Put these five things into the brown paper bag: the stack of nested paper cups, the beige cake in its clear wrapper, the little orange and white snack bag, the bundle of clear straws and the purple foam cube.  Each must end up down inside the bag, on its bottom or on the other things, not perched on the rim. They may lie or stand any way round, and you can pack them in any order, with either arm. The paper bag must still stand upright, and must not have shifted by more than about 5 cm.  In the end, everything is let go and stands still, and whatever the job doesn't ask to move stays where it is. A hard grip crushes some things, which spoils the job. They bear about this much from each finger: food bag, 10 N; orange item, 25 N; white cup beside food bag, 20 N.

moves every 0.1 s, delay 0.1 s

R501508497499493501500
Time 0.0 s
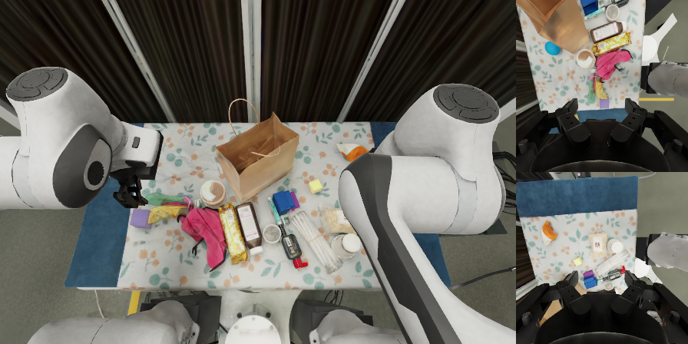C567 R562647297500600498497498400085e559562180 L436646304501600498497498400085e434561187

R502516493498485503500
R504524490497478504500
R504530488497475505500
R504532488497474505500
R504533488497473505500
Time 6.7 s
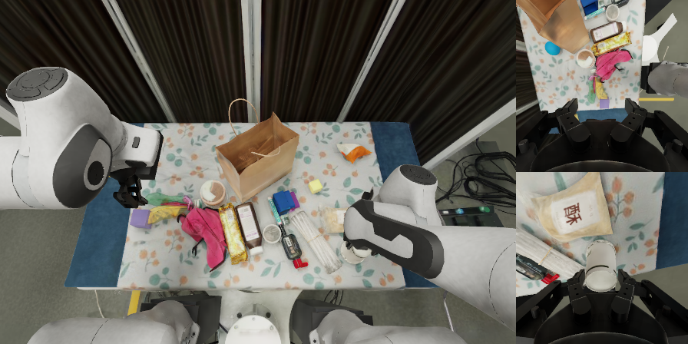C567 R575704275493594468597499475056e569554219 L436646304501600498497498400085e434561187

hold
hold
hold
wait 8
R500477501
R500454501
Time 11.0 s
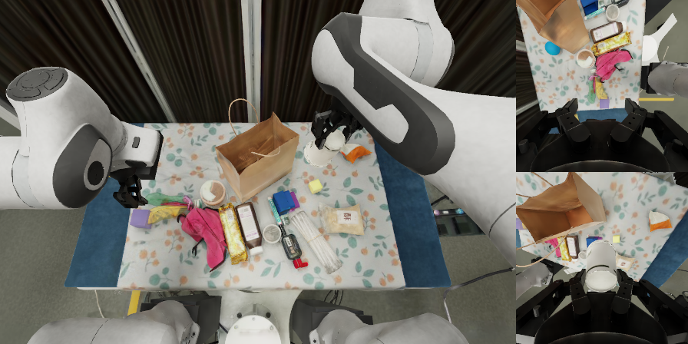C567 R543639328489596475593519532056e563554227 L436646304501600498497498400085e434561187

R494488530499493500500
R494487531499492500500
R492487532499491501500
R488484537500489502500
R493486527499493500500
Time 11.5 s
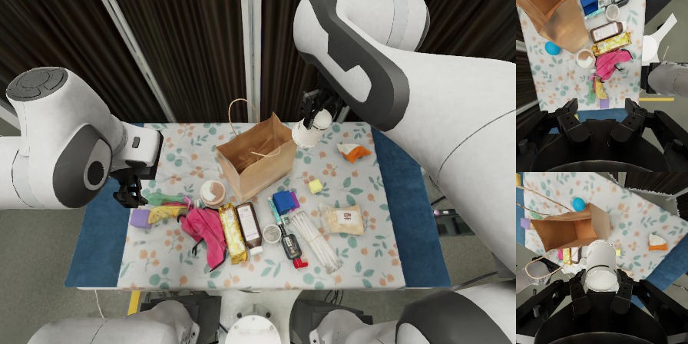C567 R536637342487596477587522545056e557556238 L436646304501600498497498400085e434561187

R488487525499492500500
R481487522499492500500
R483487517499493500500
R477488507499494500500
R472489497498496499500
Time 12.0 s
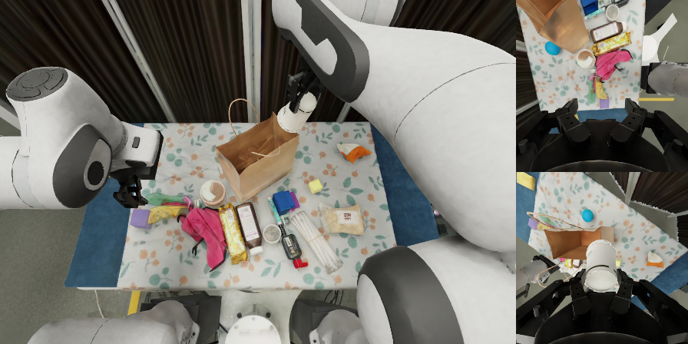C567 R526634352487597478580524556056e551559247 L436646304501600498497498400085e434561187

R477489492498497499500
R476490483
R475490477498501498500
R475491472498503498500
R482491473498504498500
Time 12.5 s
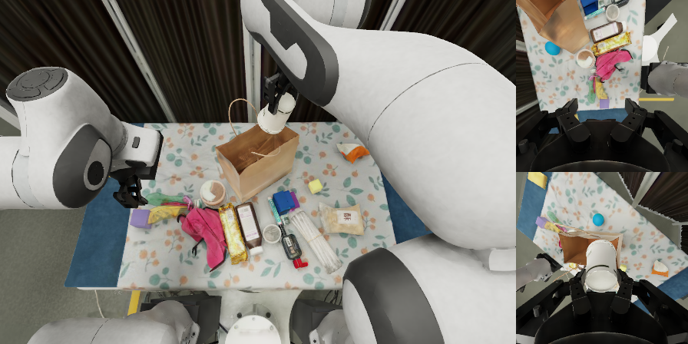C567 R512634348488596477576524561056e548560247 L436646304501600498497498400085e434561187

R486491473499505498500
R491491474499505498500
R493492476500505498500
R495492479500505498500
R497493481500505498500
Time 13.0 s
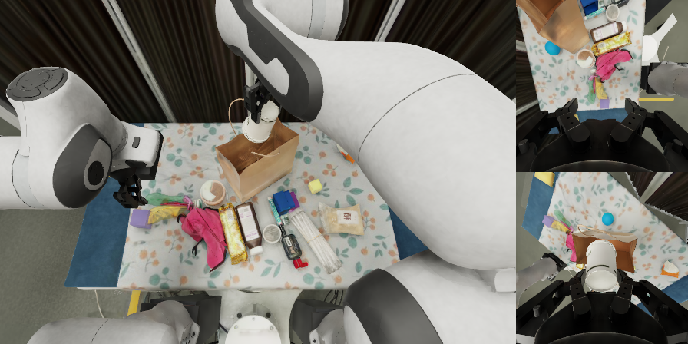C567 R505634342488596475576525560056e548559245 L436646304501600498497498400085e434561187

R499493484501505498500
R501494486501505498500
R501494487501504498500
R501494487501504498500
R501493487501505498500
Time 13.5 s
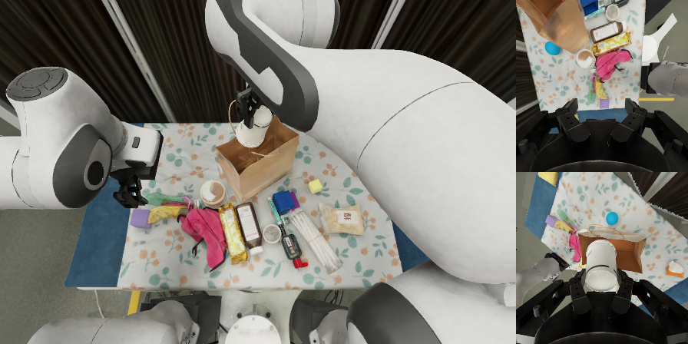C567 R501633339488596475576525560056e548558243 L436646304501600498497498400085e434561187

R503493488501505498500
R506493490501505498500
R508493492501505498500
R509493493501505498500
R509494493501504498500
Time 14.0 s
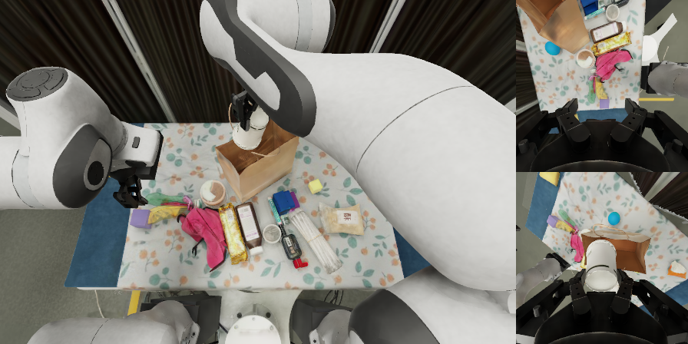C567 R499633338488596475576525559056e549558242 L436646304501600498497498400085e434561187

R509494494501503498500
R508496495
R507498498
R504501500
R502502501
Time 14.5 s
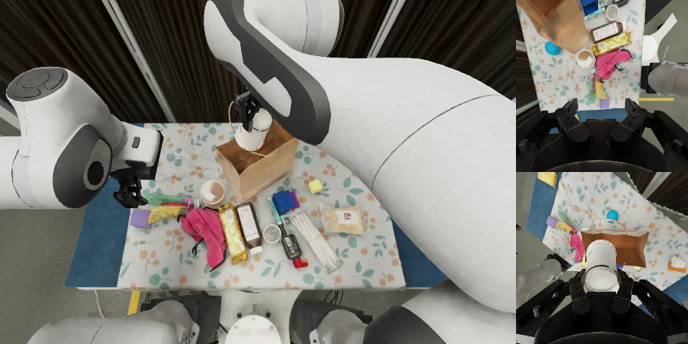C567 R501631336488596476578524557056e550557239 L436646304501600498497498400085e434561187

R500502502
R499502502
R499501503
R499501503
R500501503
R500501503
R499500503
R499500502
R499499502
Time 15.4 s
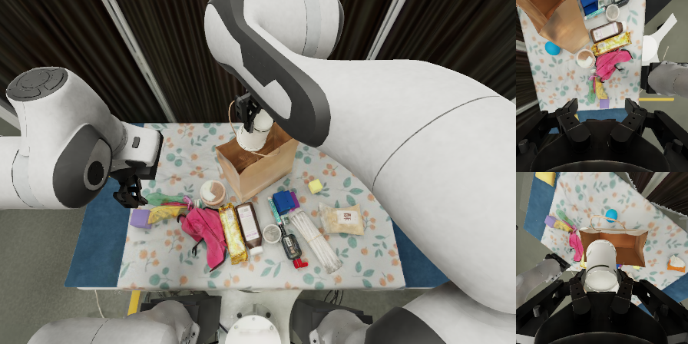C567 R502632336489596476578523557056e550557239 L436646304501600498497498400085e434561187

R499499502
R499498502
hold
hold
hold
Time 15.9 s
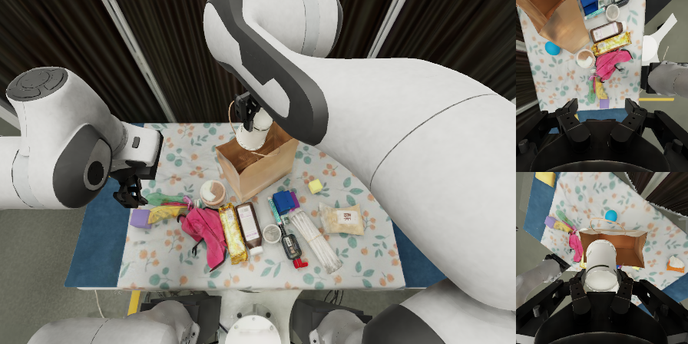C567 R502632336489597477578523558056e550557240 L436646304501600498497498400085e434561187

hold
R501500498
R501500498
R498515497
R495529497
R494535497
R492544497
R491547496
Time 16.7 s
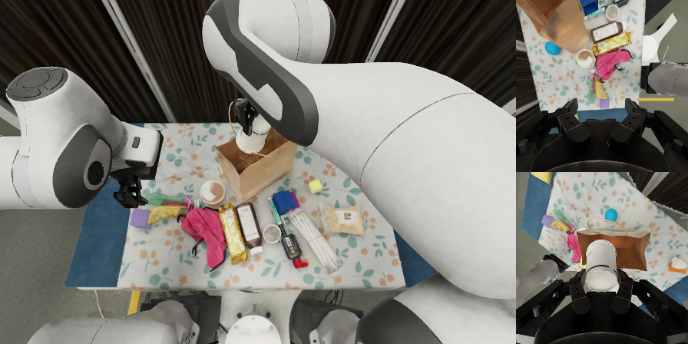C567 R501638336490596476579523557056e549557241 L436646304501600498497498400085e434561187

R492542495
R492543494
R492544494501500503500
R492539494501500504500
R492541494500500504500
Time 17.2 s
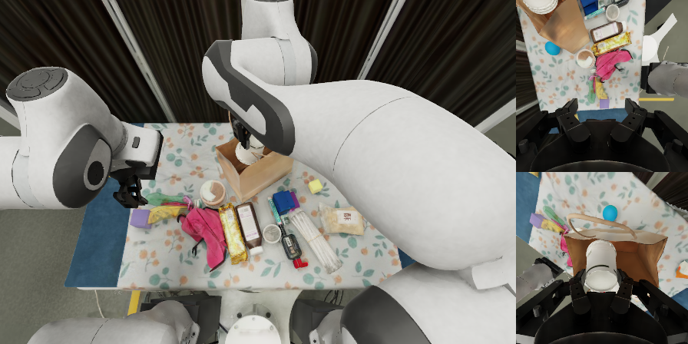C567 R499654336491597476579522557056e546559244 L436646304501600498497498400085e434561187

R491544494501500504500
R492539495501500503500
R492542494501500503500
R491544494501500503500
R492539494501500503500
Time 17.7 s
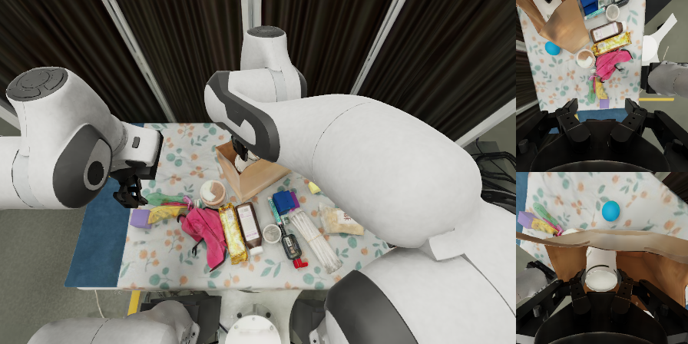C567 R496670334491596475579522557056e543561248 L436646304501600498497498400085e434561187

R492542494501500503500
R493540494501500503500
R493537494501500503500
R494533494501500503500
R495528495501500503500
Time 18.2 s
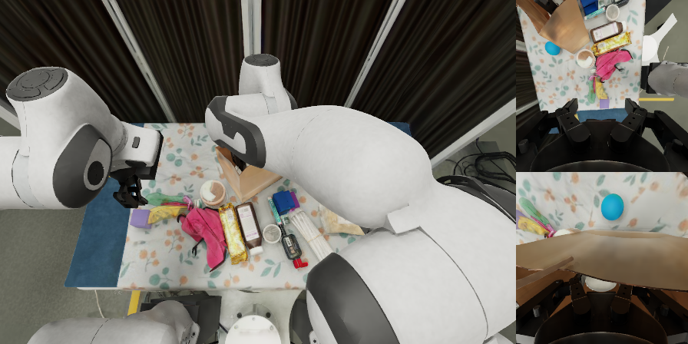C567 R495684333491596475579522558056e540564252 L436646304501600498497498400085e434561187

R496523496501500503500
R496518497501500503500
R497512497501500503500
R497510497501501503500
R498510497501501504500
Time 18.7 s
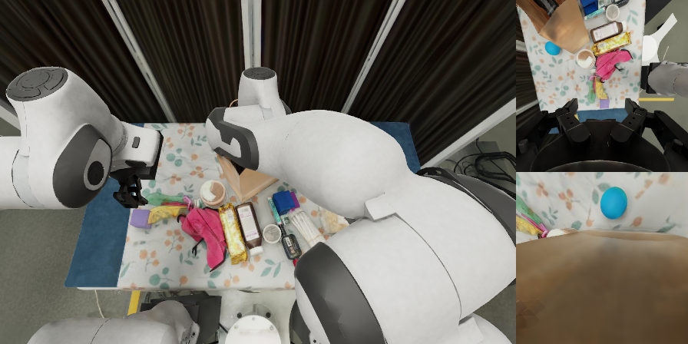C567 R494691332491596475578522558056e538566255 L436646304501600498497498400085e434561187

R498511497501501504500
R498512497502500503500
R498512497502500503500
R498509497
R498506497
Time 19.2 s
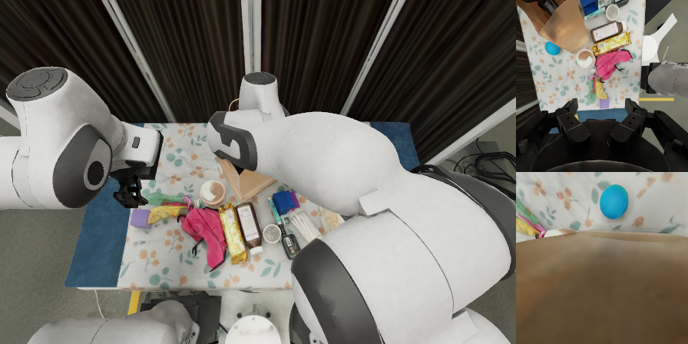C567 R494694332490596475578523558056e537566256 L436646304501600498497498400085e434561187

R499504497
R499502498
R500501498
R500500498500501501510
R500499498500500501510
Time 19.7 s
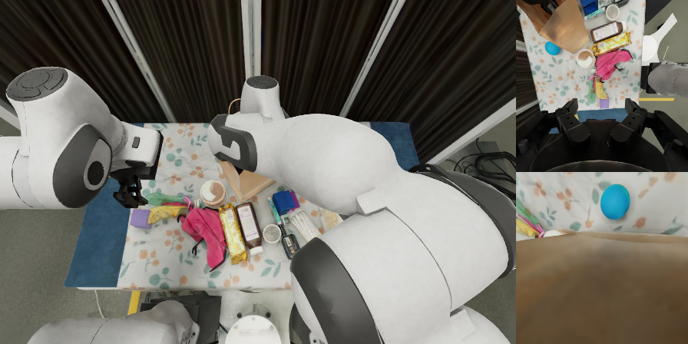C567 R493696331489596476578524558058e537567256 L436646304501600498497498400085e434561187

R499498498500500500507
R500498498
R500497499
R501498499
R501498499
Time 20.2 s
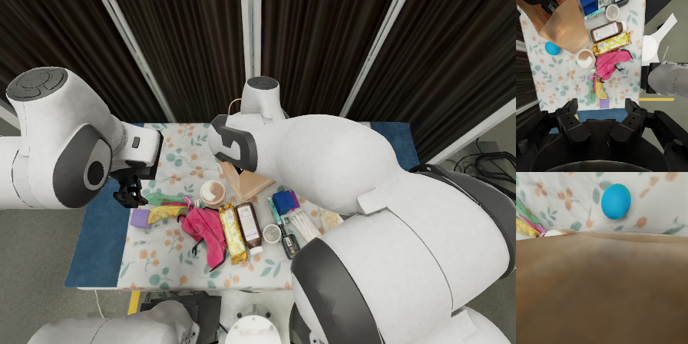C567 R493696331488596476578524558066e537567256 L436646304501600498497498400085e434561187

hold
hold
hold
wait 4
R503477504
R507453507
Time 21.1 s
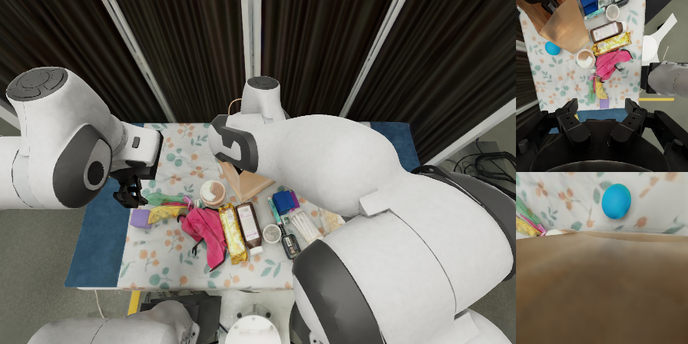C567 R493695331488596476578524558066e539565254 L436646304501600498497498400085e434561187

R510432509
R512418511
R513414512
R514417511
R516424513
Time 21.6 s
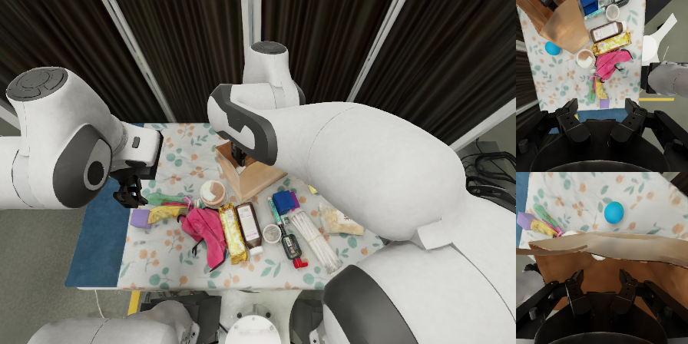C567 R496671334487596477577525558066e544561248 L436646304501600498497498400085e434561187

R518431515
R525444522
R532455528
R538473533
R540486535
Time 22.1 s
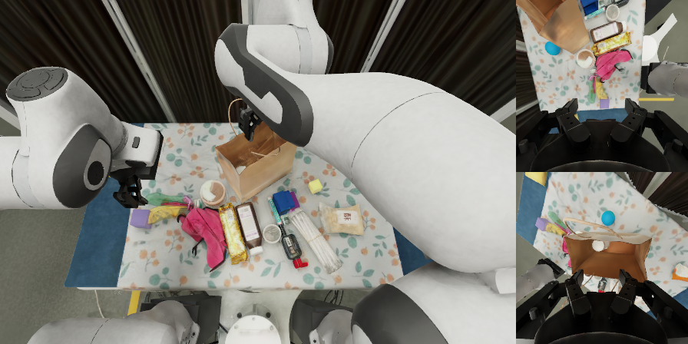C567 R504647340486597478578524557066e549558244 L436646304501600498497498400085e434561187

R540496536498498498500
R539503537498498498500
R538505537498497498500
R538505537497497498500
R528503530497497498500
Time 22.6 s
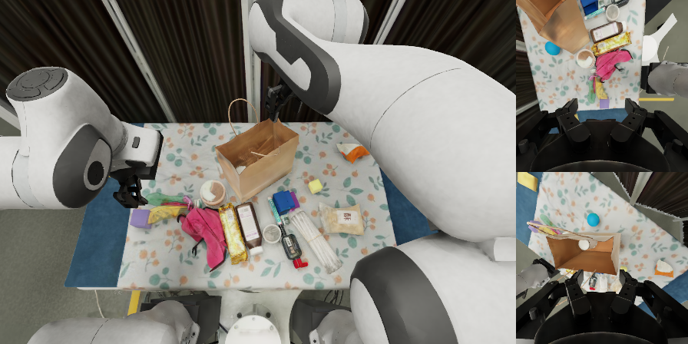C567 R519644351486597478579524556066e550560249 L436646304501600498497498400085e434561187

R528502531498497499500
R530502532498497499500
R534502534498497499500
R528502528498497499500
R530505528497499499500
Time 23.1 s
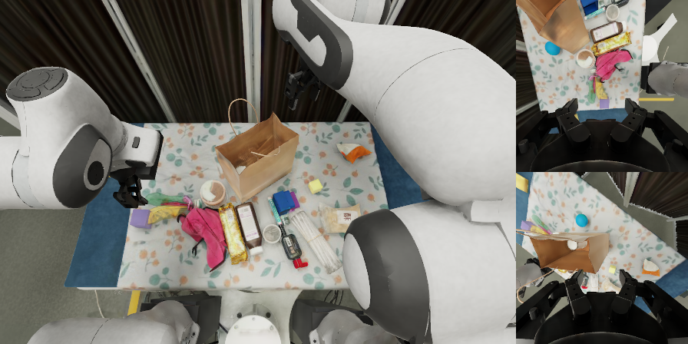C567 R532644362487597478579524556066e551565258 L436646304501600498497498400085e434561187

R532507527495501500500
R526507523495501500500
R524511516493505501519
R520515508492508502519
R514519496489514502515
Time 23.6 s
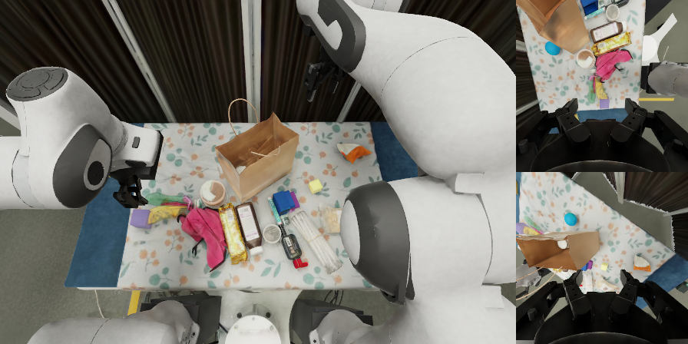C567 R542645366486596475582525551074e553568264 L436646304501600498497498400085e434561187

R510522486487518502506
R506524479485521503500
R504525474484523503500
R504526470484524503500
R505526469484524503500
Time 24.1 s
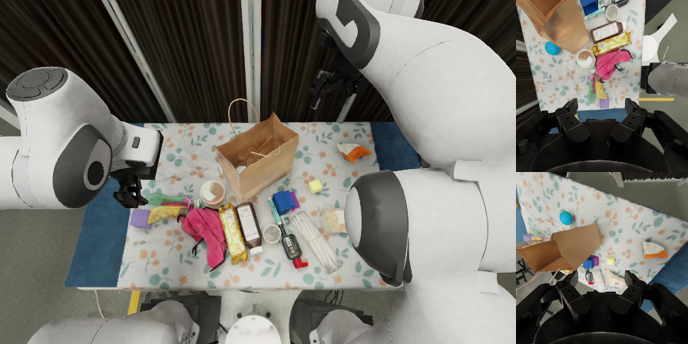C567 R547654359476590464591534524085e555570267 L436646304501600498497498400085e434561187

R505525468484524503500
R505524467484525503500
R504522466484525503500
R503520465485525503500
R503519465485525503500
